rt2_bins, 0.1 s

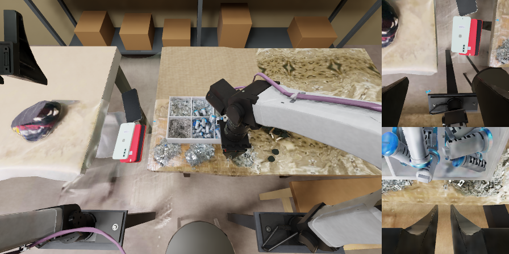R 206 -119 49, 1 -1 -100, 3 -100 1, 16. L 279 339 317, 47 -1 -88, -2 -100 0, 87. Camera 50 -3 571, 43 1 -90, 1 -100 -1

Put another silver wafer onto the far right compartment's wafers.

0 128 128 125 128 128 127 209 128 128 128 128 128 128 0
